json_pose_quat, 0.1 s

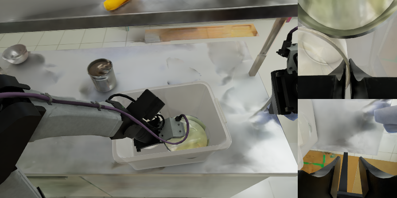R 282 -288 266, 48 7 -87, 15 -99 0, 33. L 246 58 88, 15 -37 -92, -98 -19 -8, 5. Camera 4 -3 700, 57 10 -82, 7 -99 -8
{"right": {"position": [0.282, -0.288, 0.266], "rotation": [0.019, -0.965, -0.073, -0.253], "gripper": 0.033}, "left": {"position": [0.246, 0.058, 0.088], "rotation": [0.095, 0.750, -0.629, 0.181], "gripper": 0.005}}

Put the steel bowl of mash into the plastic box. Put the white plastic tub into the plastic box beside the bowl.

{"right": {"position": [0.282, -0.288, 0.267], "gripper": 0.034}, "left": {"position": [0.242, 0.064, 0.078], "rotation": [0.100, 0.746, -0.636, 0.170], "gripper": 0.000}}
